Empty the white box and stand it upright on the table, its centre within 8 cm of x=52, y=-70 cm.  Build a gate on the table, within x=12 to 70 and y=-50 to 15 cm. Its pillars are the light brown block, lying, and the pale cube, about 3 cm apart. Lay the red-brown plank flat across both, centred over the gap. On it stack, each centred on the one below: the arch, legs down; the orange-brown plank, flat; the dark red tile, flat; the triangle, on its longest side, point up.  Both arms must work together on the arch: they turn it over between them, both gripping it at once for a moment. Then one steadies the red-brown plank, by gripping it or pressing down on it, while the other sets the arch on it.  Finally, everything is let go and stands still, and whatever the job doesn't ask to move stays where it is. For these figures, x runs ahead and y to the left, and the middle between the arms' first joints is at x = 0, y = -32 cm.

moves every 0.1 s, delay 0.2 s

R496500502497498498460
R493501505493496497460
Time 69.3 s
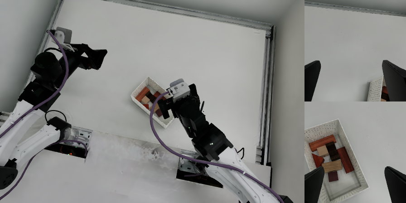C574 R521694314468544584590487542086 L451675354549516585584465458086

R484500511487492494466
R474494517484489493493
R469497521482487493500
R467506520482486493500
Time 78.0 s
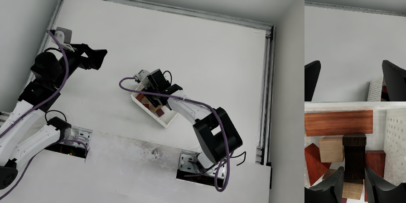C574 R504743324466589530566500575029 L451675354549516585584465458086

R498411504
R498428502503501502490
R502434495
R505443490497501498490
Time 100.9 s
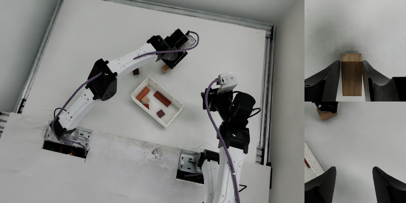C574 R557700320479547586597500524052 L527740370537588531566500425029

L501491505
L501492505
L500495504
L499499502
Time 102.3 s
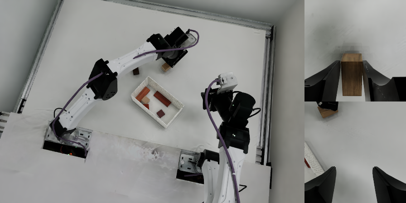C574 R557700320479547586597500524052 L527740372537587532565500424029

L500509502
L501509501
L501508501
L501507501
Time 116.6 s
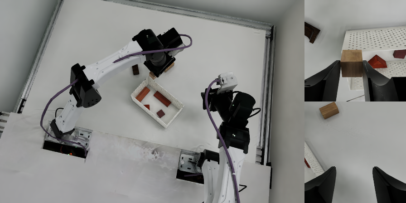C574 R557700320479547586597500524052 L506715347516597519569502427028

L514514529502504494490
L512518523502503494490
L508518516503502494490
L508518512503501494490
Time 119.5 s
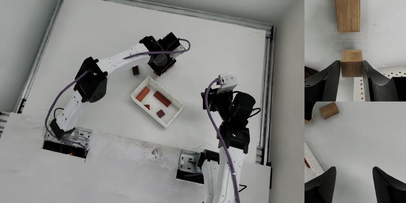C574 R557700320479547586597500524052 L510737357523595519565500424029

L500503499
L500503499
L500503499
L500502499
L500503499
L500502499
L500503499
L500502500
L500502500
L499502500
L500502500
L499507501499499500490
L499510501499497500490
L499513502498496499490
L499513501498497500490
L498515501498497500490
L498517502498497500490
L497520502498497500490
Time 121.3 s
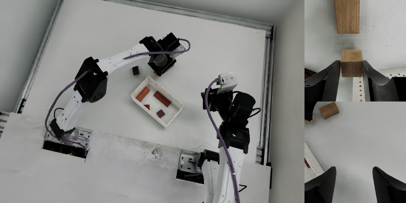C574 R557700320479547586597500524052 L511738357523595519566499425029

L497518501498497501490
L497517502
L498515502
L497515501
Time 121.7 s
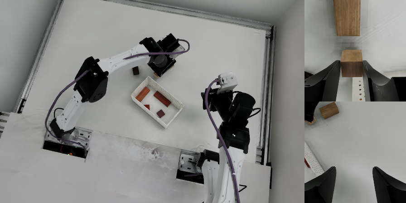C574 R557700320479547586597500524052 L511740357524595519567498426029

L497515501
L496514501
L496514501
L496514501
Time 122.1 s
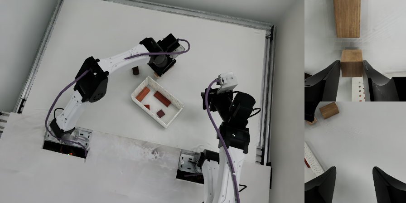C574 R557700320479547586597500524052 L511740357524595520567498426029

L496513500
L496509500
L499503500
L501499500
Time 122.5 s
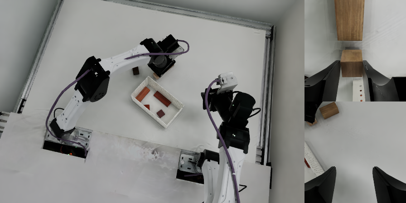C574 R557700320479547586597500524052 L510743358523596519568498427029

hold
L501499500500500499523
L500499500500500499523
L500499500500501500521
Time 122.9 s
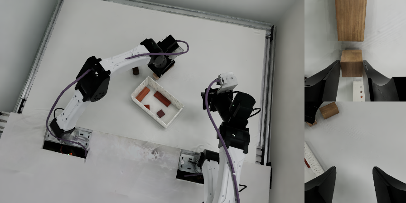C574 R557700320479547586597500524052 L510743358522596518568498427029

hold
L500498500
L500497500
L500498500
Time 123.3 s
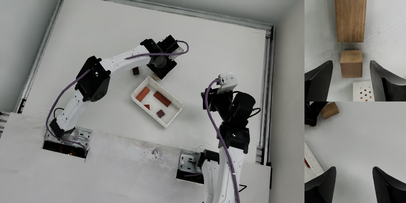C574 R557700320479547586597500524052 L510744357523596518568498427051

L500498500
L500498500
R492500503500496500500 L500486500
R484500505500492500500 L500474500
R470500509500487500500 L501462501
R459497512500483500500 L501454501
R454495515501481500500 L498455499500500500500
R455491518503482500484 L493469497499496501500
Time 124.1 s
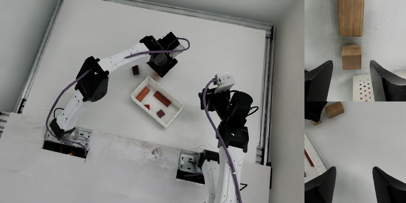C574 R551701320471549582594502533052 L512735358524595519568498427051

R457485521506484500484 L488484496498492503500
R455482522507484500489 L485494496498489503500
R467480519507489500500 L488493498499490502500
R467484520507489501500 L486493500500487501500
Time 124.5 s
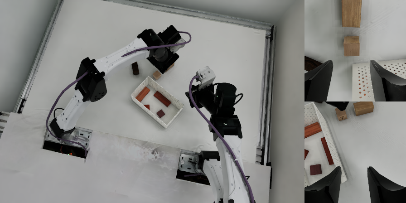C574 R537704323455552572586504551036 L511729358523596519571497429051

R465488520506488501500 L482491501501484501500
R456492521506485501500 L479490502502481501500
R463490518506488501500 L485484505504484499500
R468498516507488502500 L487479508505482497500
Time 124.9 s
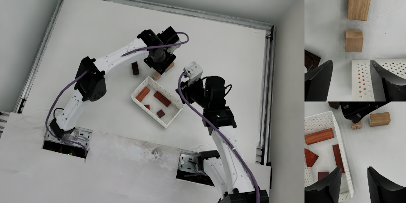C574 R526706327446553566579504561036 L506733356516597516578498438051

R471505516507487502500 L486479508506481497500
R469513516507486503500 L483482507505479498500
R474523510505487502500 L478483507505476499500
R481528505505490502500 L476483508505472498500
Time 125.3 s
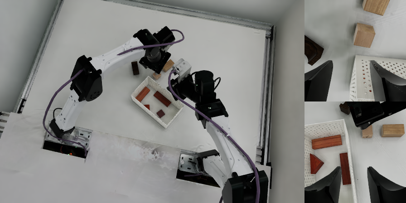C574 R519709331440552561573504568036 L501731357512597519587499450051

R488520501505493502500 L473484508505470499500
R489511501505495502500 L471483509506468499500
R490499501505495502500 L472484509506468499500
R490496501505495502500 L472485508506469500500
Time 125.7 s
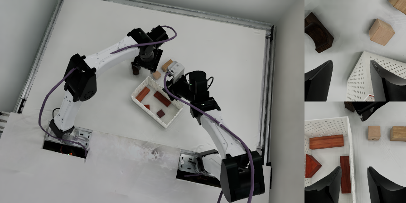C574 R517718332437552558570504572036 L495731357507598521595500470051

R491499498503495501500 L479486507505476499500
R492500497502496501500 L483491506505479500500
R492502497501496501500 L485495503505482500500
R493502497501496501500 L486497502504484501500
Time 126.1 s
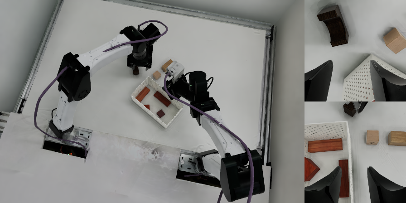C574 R516716333436549560569502572036 L488730359500597523600500497051

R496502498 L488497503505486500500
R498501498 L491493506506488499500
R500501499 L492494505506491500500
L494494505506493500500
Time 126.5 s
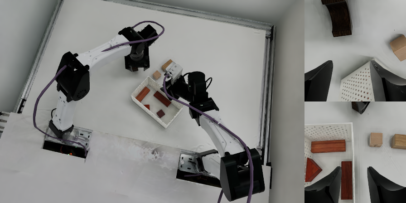C574 R514717333434548558567502575036 L485733359496598522600502508051

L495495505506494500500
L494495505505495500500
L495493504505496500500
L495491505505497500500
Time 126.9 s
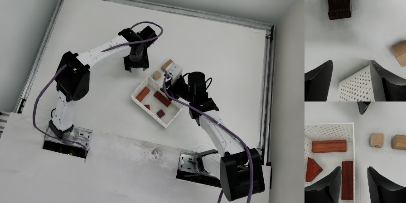C574 R514717332433547558566502575036 L484735359495597522599502513051

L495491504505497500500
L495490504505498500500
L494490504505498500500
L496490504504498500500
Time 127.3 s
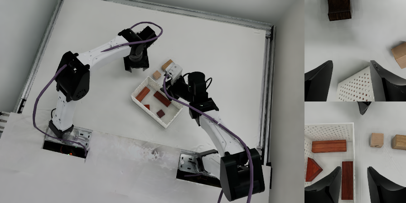C574 R514717332433547558566502575036 L484735359495597523599502515051

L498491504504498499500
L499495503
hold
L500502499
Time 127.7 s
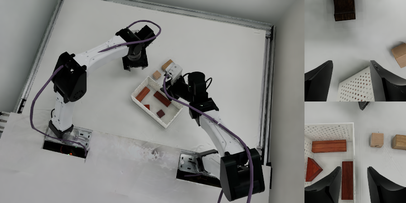C574 R514717332433547558566502575036 L483732360495596526599501516051

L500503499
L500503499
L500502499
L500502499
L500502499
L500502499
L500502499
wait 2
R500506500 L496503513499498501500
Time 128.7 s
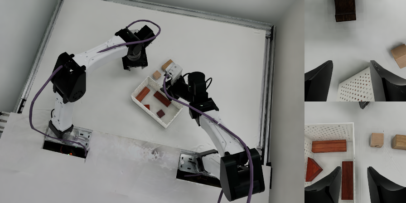C574 R514717332433547557566502575036 L483732360495596527599500517051

R500512500 L491505526499495501500
R500521501 L487507538499493500500
R500526503 L485510544499492501500
R499525505 L489510528498496502500
R498521507503500501500 L497507512497500502500
R498509509504500501500 L501505499497503502500
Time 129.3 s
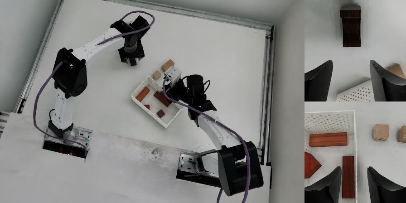C574 R514726331434550556566504575036 L478733372494596528596499527051

R498500510505500501500 L504503496497504501500
R498494508505500501500 L505507497498504501500
R498494506504500501500 L505510497498504501500
R499496504503500501500 L505517497498503501500
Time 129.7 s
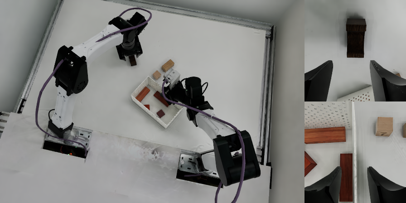C574 R514731332434550556566504575036 L476734375492596527596500529051

R500497504 L505522497498503501500
R500498503 L505525497498502501500
L504526496498502501500
L504525495498502501500
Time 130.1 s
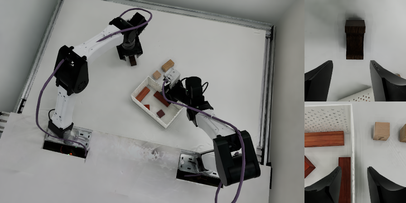C574 R514730333433548557566502575036 L477736375492596527596500528051

L504522496
L504521496
L504521496
L503521495498502501500
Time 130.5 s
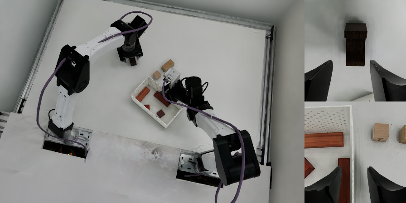C574 R514729333433548557566502575036 L477739375492596527596500528051

L504518495498502501500
L503515496498502501500
L503513495498502501500
L503512495498502501500
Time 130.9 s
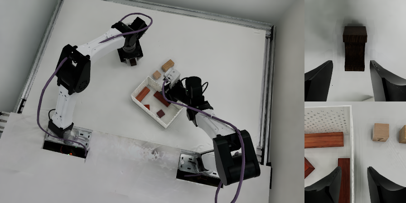C574 R514730333433548557566502575036 L477742375492596527596500528051

L503512494498502501500
L502512494498502501500
L502511494498502501500
L502508495498502501500
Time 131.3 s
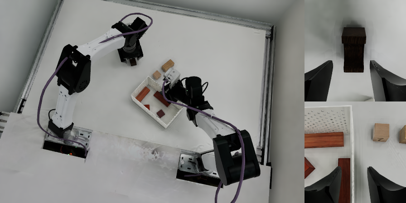C574 R514730333433548557566502575036 L477743375492596527596500528051

L503503498
L502500500
L501498501
L501497502
